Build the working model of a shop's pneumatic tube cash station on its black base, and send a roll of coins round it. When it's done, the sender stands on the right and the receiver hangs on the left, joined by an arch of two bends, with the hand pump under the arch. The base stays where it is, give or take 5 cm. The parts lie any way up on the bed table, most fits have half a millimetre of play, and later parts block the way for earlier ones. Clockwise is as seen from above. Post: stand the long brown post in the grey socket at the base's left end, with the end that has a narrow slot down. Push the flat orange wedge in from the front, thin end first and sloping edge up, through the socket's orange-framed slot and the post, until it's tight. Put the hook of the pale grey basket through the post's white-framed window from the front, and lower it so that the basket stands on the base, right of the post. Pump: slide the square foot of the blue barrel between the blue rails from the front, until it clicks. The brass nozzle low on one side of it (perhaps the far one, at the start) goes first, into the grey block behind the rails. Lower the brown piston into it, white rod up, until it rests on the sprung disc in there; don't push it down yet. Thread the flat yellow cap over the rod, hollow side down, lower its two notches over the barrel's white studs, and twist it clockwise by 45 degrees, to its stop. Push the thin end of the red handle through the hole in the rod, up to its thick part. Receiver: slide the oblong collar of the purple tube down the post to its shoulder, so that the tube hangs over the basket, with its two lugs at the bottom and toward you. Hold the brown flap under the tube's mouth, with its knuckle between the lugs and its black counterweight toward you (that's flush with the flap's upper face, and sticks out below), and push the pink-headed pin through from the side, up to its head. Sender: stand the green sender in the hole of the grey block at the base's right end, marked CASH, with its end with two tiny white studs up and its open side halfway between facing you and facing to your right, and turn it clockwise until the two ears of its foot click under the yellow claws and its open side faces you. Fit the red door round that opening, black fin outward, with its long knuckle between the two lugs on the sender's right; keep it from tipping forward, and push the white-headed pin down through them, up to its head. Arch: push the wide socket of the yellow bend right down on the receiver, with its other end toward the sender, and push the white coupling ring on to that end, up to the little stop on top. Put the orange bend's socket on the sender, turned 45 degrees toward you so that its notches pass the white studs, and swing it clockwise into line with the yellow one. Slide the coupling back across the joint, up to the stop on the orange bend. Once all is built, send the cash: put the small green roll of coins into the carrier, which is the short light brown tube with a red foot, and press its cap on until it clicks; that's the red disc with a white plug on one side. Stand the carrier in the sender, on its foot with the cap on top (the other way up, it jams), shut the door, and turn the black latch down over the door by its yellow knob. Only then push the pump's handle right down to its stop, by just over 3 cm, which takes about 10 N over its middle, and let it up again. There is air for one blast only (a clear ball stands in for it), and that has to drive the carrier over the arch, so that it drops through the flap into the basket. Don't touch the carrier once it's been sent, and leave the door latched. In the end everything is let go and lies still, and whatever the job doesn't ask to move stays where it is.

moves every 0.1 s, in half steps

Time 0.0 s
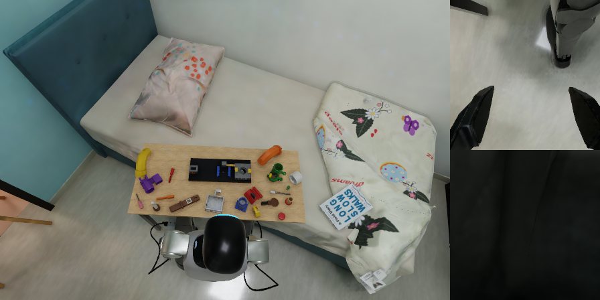C561 R523853311471590534592535485079e536768282 L437846300493598520599508492080e450756281

R522494491501498494500 L488480492508500497500
R543488481504498488500 L477462484519500494500
R558478491508496484500 L473442500530500490500
R562474502511496483500 L469436518534502490500
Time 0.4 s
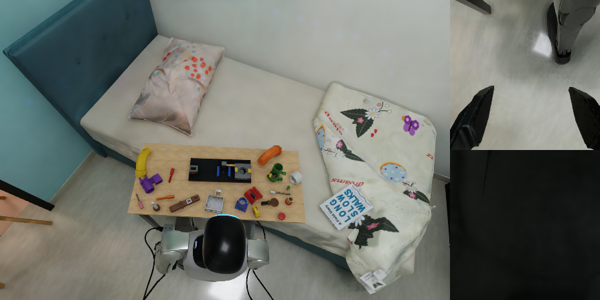C561 R530851305477591533595528487079e536769271 L434840295497596528600505493080e448754266

R566476493509496482500 L467432513536500491500
R565478486509496482500 L465432503535498493500
R566478484509496482500 L466420510537498494500
R566480484507496481500 L466408514538500495500
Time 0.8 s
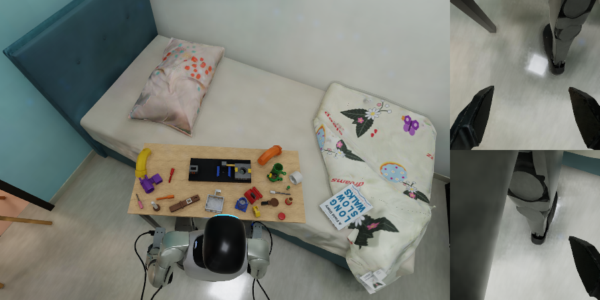C561 R541848301486592536598519491079e539767263 L429829293502590545600500494080e446749254

R569480483507496481500 L470378525545500495500
R569478483507496481500 L475356537550500498500
R572476482510498480500 L479338547552500499480
R570476477509498482500 L483334552551500501480
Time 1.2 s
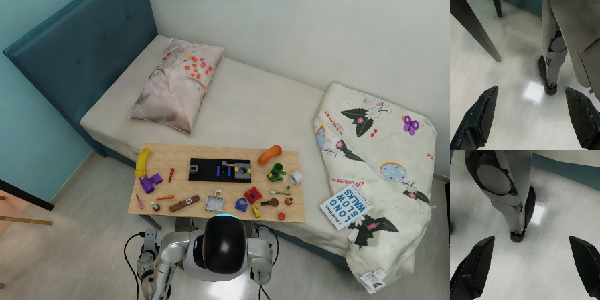C561 R552845297494592539599509494079e543765257 L426806296505575566600498495066e447739242

R571466475510498485500 L489332548548500502489
R572458473510498485500 L494332544546500503500
R575430466514500489500 L499332542542500501500
R578406461518500491500 L505334540540500500500
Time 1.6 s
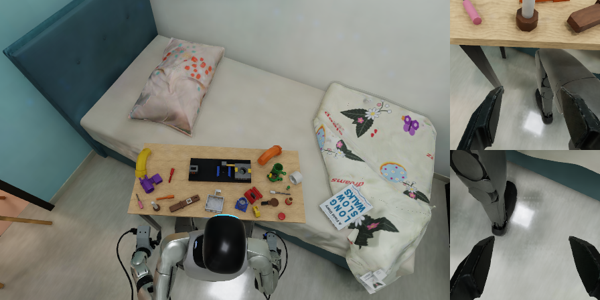C561 R563838289500591542600501497079e546760249 L427779302505557582600499495060e449730235

R569374478528502494480 L515346559539510497500
R555356503538502496480 L524356577538520495500
R541342529547502496490 L536386603536536491500
R535338542550502494500 L545410616532546489500
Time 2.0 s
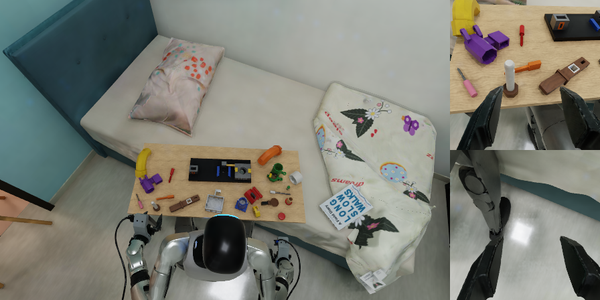C561 R571815287501581558600501496060e547748236 L433757318522536591597496478060e443727237

R526334546550502494500 L546428623530550488500
R519334543547502495500 L543438620529548487500
R512334539545500495500 L542450622527550487500
R506334537543500495500 L542462622525552486500
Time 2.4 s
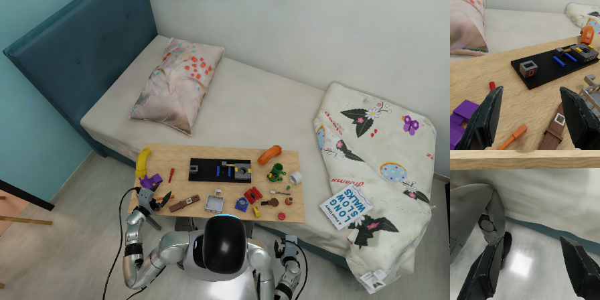C561 R572789293503564577600502495060e544738229 L443747341555516582583496445060e429736258

R501336538540500495500 L535474614521546488500
R497336541538498495500 L531482605521542490500
R487352563536486500500 L521492580516532495500
R479368583534474504500 L513494560513524496500
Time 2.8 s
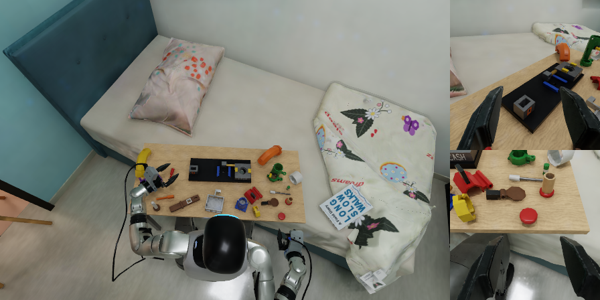C561 R570764302498544590600502501060e545732228 L451743359575502566566499425060e428741283

R471392606532462507500 L501498530507512499500
R470408615530456508500 L496494513504504500500
R470422619529454510500 L495490502
R473430616526456511500 L496480504508500502500
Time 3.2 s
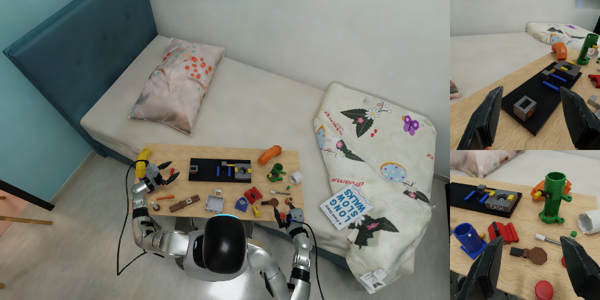C561 R563748325468525591595503532060e563734240 L451746362578502563563497422060e429741288

R475442613523456512500 L496478504508500502500
R475454608521458513500 L496480504508500502500
R483466592519466512500 L496478504509498500500
R488476579515470510500 L496478504509498500500
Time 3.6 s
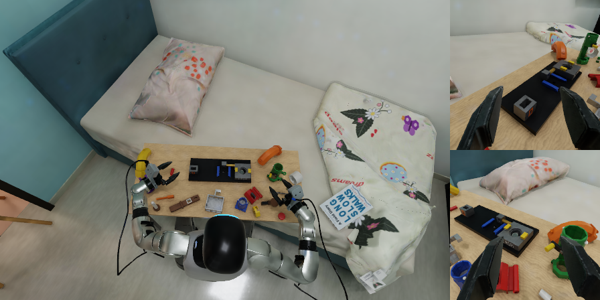C561 R557740344444511582583502556060e575736262 L451746361578502563563498422060e429741289

R492484565512476508500 L496478504509498500500
R493484559513478506500 L496478503509500500500
R495486551511480505500 L496478503508500502500
R496486545510482503500 L496478504506498501500
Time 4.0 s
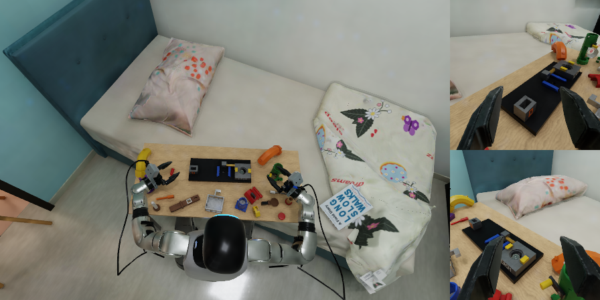C561 R554736355431501573573501569060e576737276 L451746361578502562562498422060e429741289

R503498526504490500500 L496478504506498501500
R506500510 L496478504507500499500
R508492502 L494478504509500500500
R506480501506502501500 L493480505508498502500
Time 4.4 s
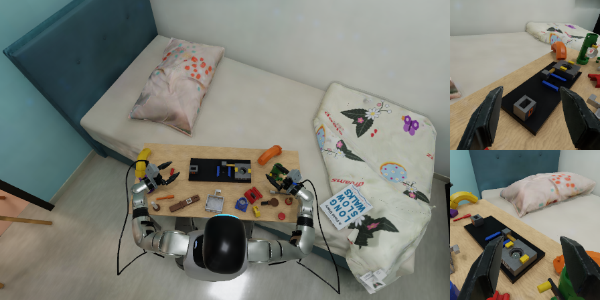C561 R554739357429503570570502571060e576739281 L451746361578502562563498422060e429741289

R506476501507502499500 L496478504509498500500
R506474501507502499500 L496478504509498500500
R506474501507502499500 L496478503509500500500
R506474501507502499500 L496478503508500502500
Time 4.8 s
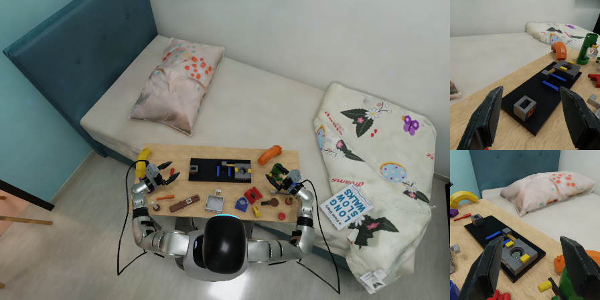C561 R553739357429503570570502571060e576739281 L451746361578502562562498422060e429741289

R506474501509502500500 L496478504506498501500
R506474501509502500500 L496478504506498501500
R506474501509502500500 L496478504506498501500
R506474501509502500500 L494478504509498500500
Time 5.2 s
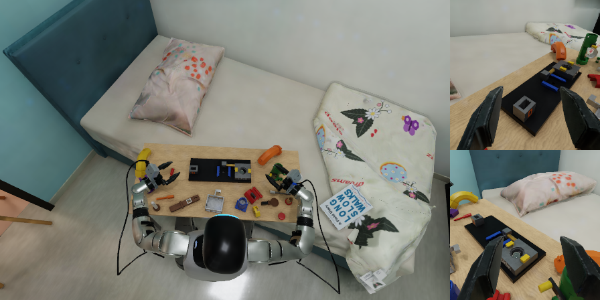C561 R553739357429503570570502571060e576739281 L451746361578502562562498422060e429741289

R506474501509502500500 L494478504509500500500
R506478501506502501500 L494478504508500502500
R504484500 L493480505506498501500
R503490499 L496478504508498502500
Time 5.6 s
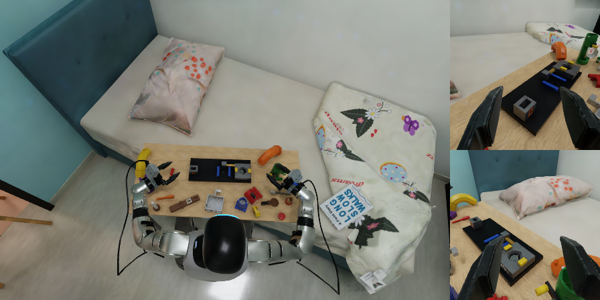C561 R554737357429501571571500571060e576738281 L451746361578502562563498422060e429741289

R503492499 L496478504508498502500
R502494501 L496478504506500501500
R502494501 L494478504507500499500
R502494501 L494478504507498499500
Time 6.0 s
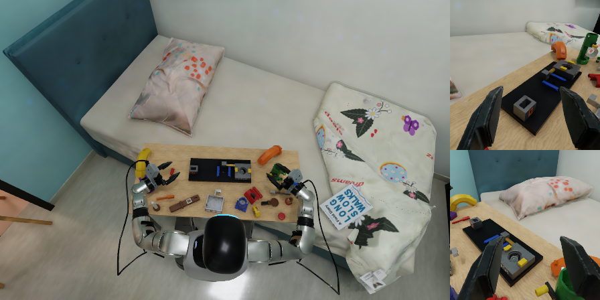C561 R554737357429501571571500571060e576738281 L451746361578502562563498422060e429741289

R502494501 L496478504509498500500
R502494501 L496476504509498500500
R503496499 L496476504509500500500
R503496499 L496476504509500500500
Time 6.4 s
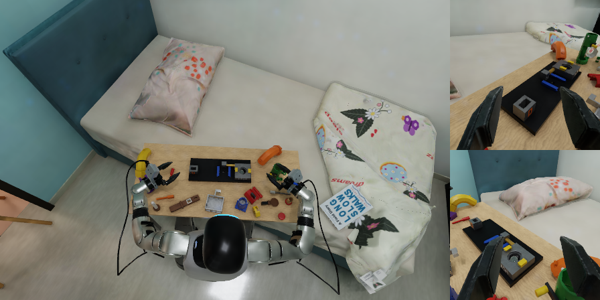C561 R554737357429501571571500571060e576738281 L451746361578502562562498422060e429741288

R503496499 L495476506509498500500
R502496501 L495476506509498500500
R502496501 L496476504509498500500
R502496501 L496476504509500500500
L496476504509500500500
L496478504507498499500
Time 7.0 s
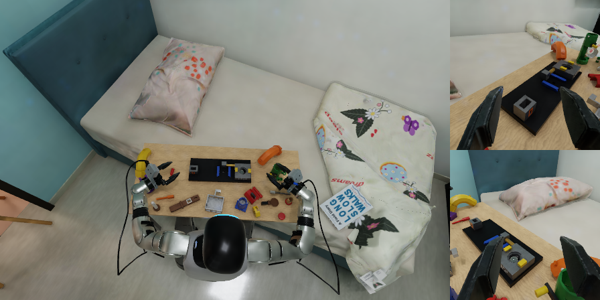C561 R554736357429501570570500571060e576738281 L451746361578502562562498422060e429741289

L496476504508498502500
L496476504508498502500
L496478504507498499500
L494478504507498499500
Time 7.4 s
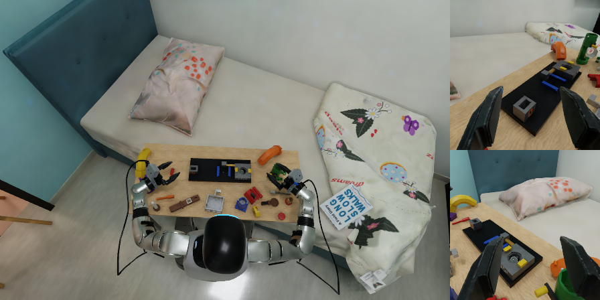C561 R554736357429500571571500571060e576738281 L451746361578502562562498422060e429741289

L494478504506498501500
L505476512512502521482
L519472521518504545482
L551476528530514571490
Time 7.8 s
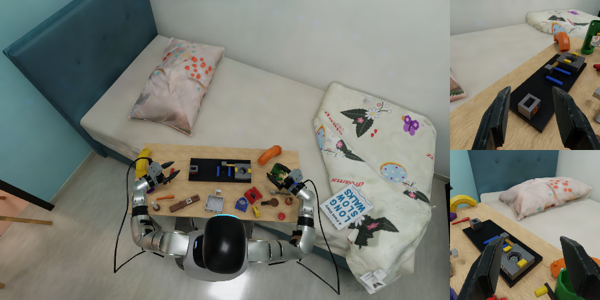C561 R554736357429500571571500571060e576738281 L454745363578513561560511421043e428739290

L577480529538522586500
L593482524549532589500
L597486517553536587500
L593486506558542580500
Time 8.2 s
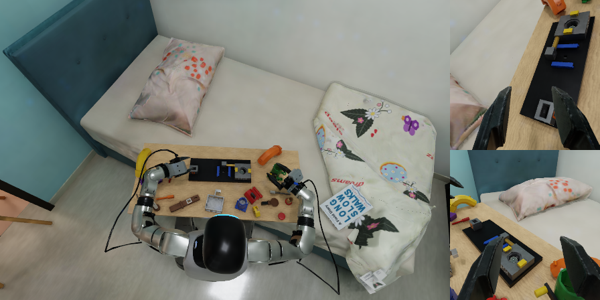C561 R554736357429500571571500571060e576738281 L470745367576539552525555421043e428734298

L590486498563548576500
L586488485565554571500
L583490477565558566500
L576496464563564563500
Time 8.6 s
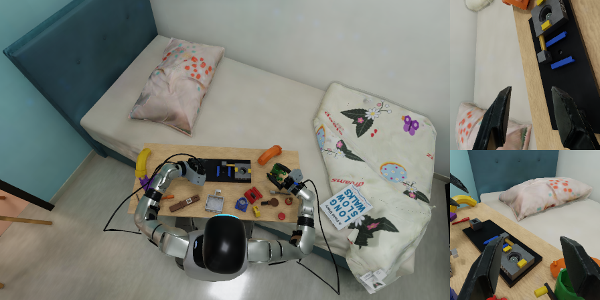C561 R554736357429500571571500571060e576738281 L485746363572555543472579446043e430730305

L571500457560568559500
L557514444556574555500
L546522438552578553500
L527532433546582552500
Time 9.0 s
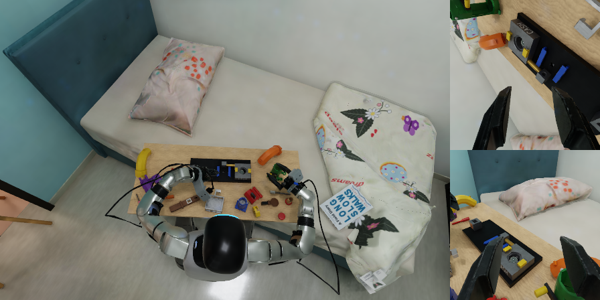C561 R554736357429500571571500571060e576738281 L495751353567568528431572493043e433727309

L512540430543586553500
L484552429535586555500
L462556432530586557500
L431558441521586562500
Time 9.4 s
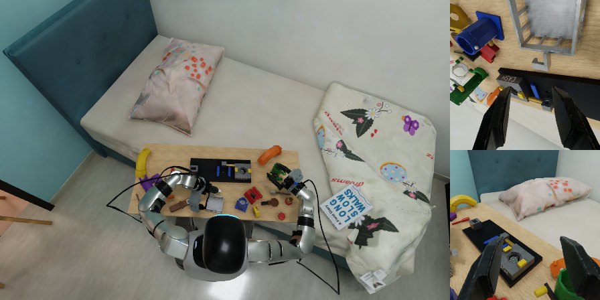C561 R554736357429500571571500571060e576738281 L492762339551586509421542544043e434725312

L407556449517584564500
L388546464511574563500
L379534478507564562500
L393518491506550550500e487444504
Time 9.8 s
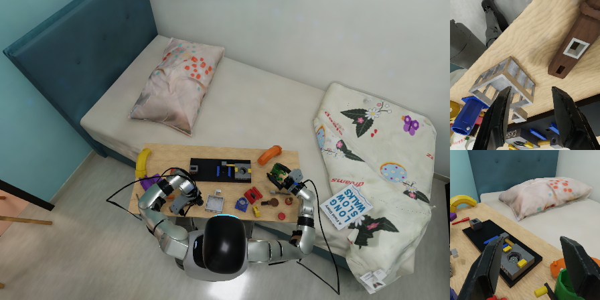C561 R554736357429500571571500571060e576738281 L473771331518598497438514577043e434722314

L404510504507538544500
L428510505505532530500
L439510510507532521500
L462500517509520513500
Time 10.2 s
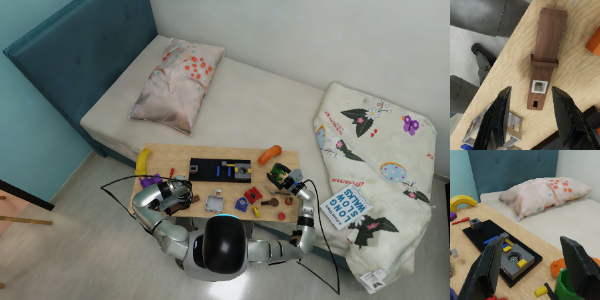C561 R554736357429500571571500571060e576738281 L459774329498600495453504588043e432715313

L488496519509512504500e497476501
L504492515505504498500e503484504
L504490513506500496500
L505490512505500498500
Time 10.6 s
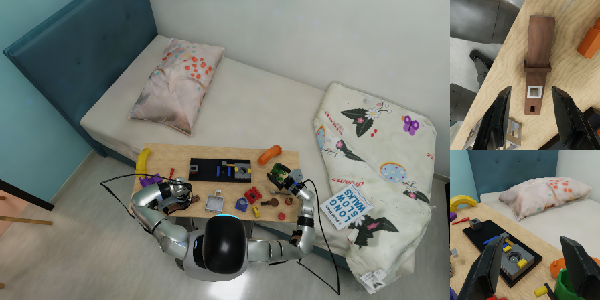C561 R554736357429500571571500571060e576738281 L458775330497600495456503590043e432713313

L506488514506500496500
L506488514505500498500
L505488516508500497500
L505488516508500497500
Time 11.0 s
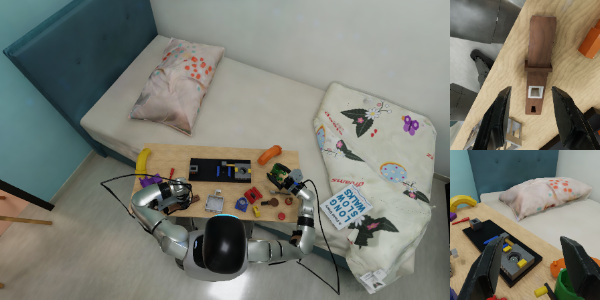C561 R554736357429500571571500571060e576738281 L458775330497600495456503590043e432713313

L505488516505498498500
L506488514505498498500
L505488516505498498500
L506488514506500496500
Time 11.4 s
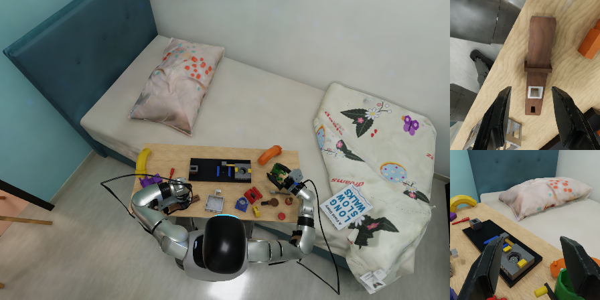C561 R554736357429500571571500571060e576738281 L458775330496600495456503590043e432713313

L506488514508500497500
L506488514508500497500
L506488514506500496500
L506488514
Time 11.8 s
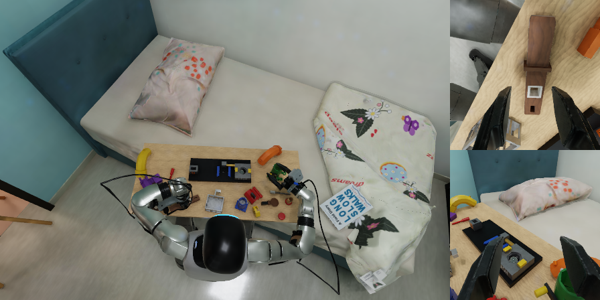C561 R554736357429500571571500571060e576738281 L458775330497600495456503590043e432713313

L504488515505500498500
L503488517507500499500
L503488517507500499500
L504502518509500500500
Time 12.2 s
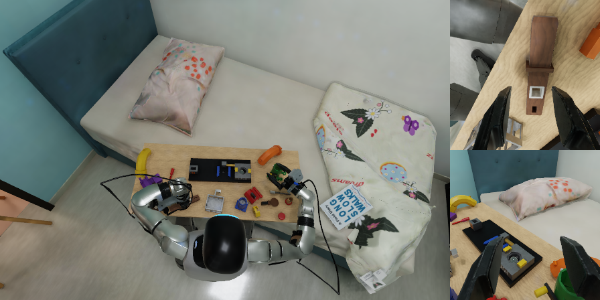C561 R554736357429500571571500571060e576738281 L458775329497600494456504590043e432713313

L504514520509500500500
L503524521510500498500
L503526521510500498500
L505514521508500497500e505490507
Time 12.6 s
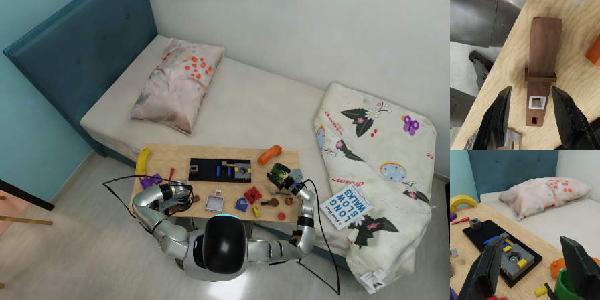C561 R554736357429500571571500571060e576738281 L458781330496600496457502590043e432716313

L505500521507500499500e505484507
L504492513
L504494509
L507490513504498496500
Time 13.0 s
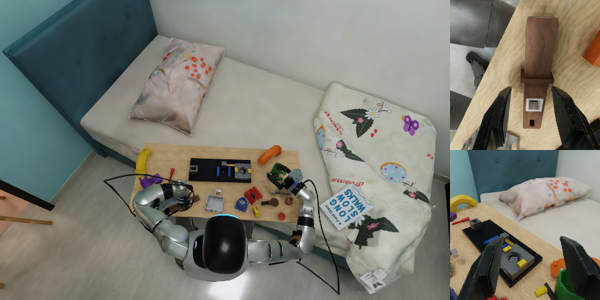C561 R554736357429500571571500571060e576738281 L458781331496600497457501590043e433715314

L506490514504498496500
L506490514506498496500
L504490513505498498500
L504490513505500498500
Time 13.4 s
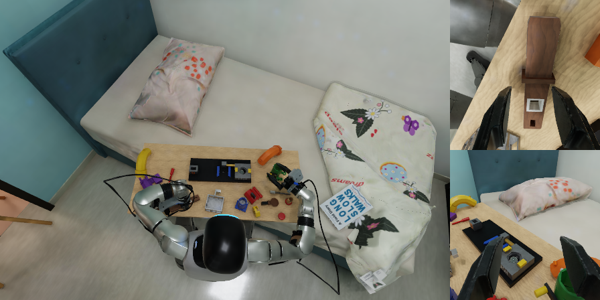C561 R554736357429500571571500571060e576738281 L458782330496600496456502590043e433715313

L504488515
L505488516505500498500
L505488516505498498500
L504488518508498497500
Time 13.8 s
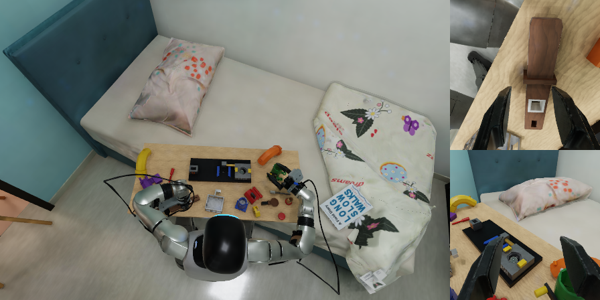C561 R554736357429500571571500571060e576738281 L458782330496600495456503590043e433715313

L505488516508500497500
L507488517508500497500
L507488517506500496500
L505490516505500498500
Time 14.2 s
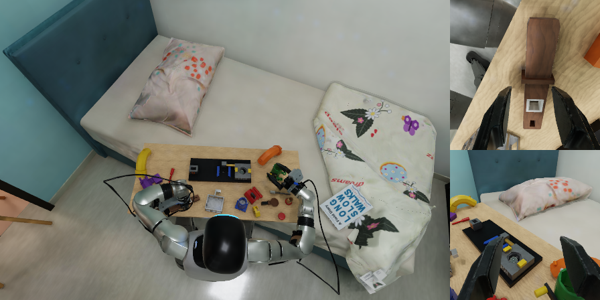C561 R554736357429500571571500571060e576738281 L458782330496600496456502590043e432714313

L505490516505500498500
L505490516505498498500
L510482525509498496500
L513476533513498496500
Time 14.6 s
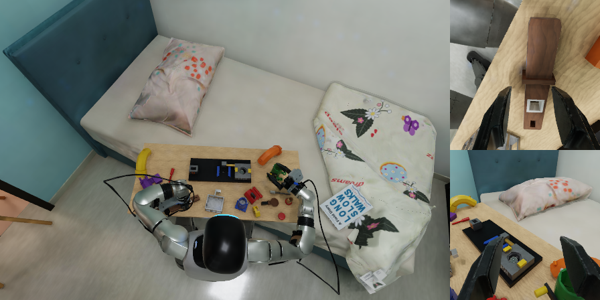C561 R554736357429500571571500571060e576738281 L458781331497600496456502590043e433714313

L513478533512500495500
L507482526509500496500e503482504
L505486521508500497500
L505488516507498499500
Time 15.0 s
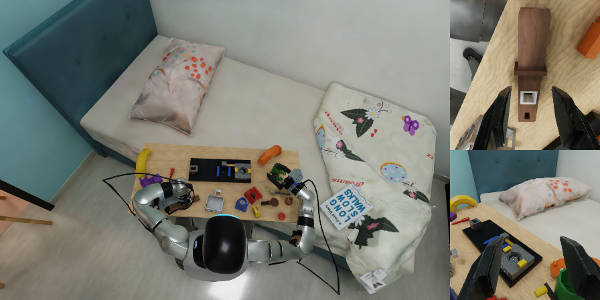C561 R554736357429500571571500571060e576738281 L459780333497600499456500590043e433713314

L507490513
L506488514
L508488515506500496500
L508488515506500496500
L507488517506500496500
L507488517506500496500
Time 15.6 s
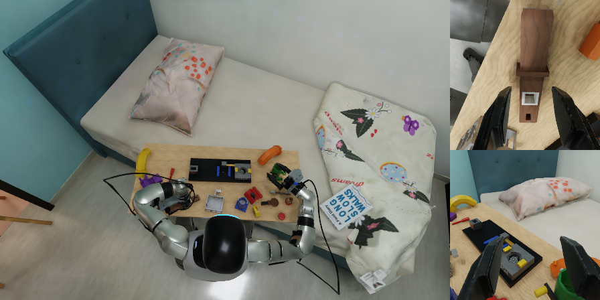C561 R554736357429500571571500571060e576738281 L459780332497600498456500590043e433713314

L505488516506498496500
L504488518507498499500
L504488518507498499500
L505488516505500498500
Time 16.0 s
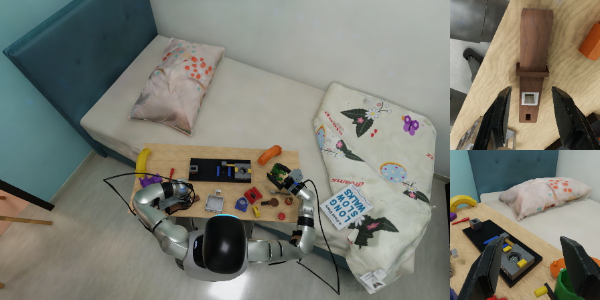C561 R554736357429500571571500571060e576738281 L459780332497600499456500590043e433713314

L508488515506500496500
L507488517506500496500
L507486517506500496500
L505488516506500496500
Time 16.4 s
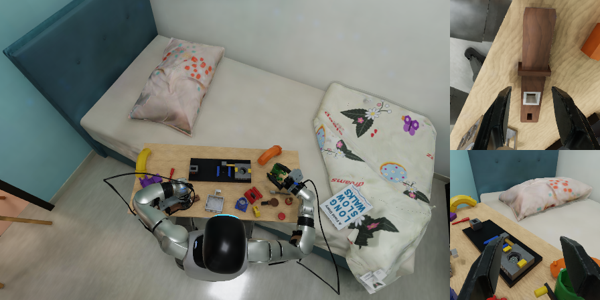C561 R554736357429500571571500571060e576738281 L459780332498600498456501590043e433713314

L504488518507500499500
L504498520507500499500
L503510517507500499500
L503518517508498497500
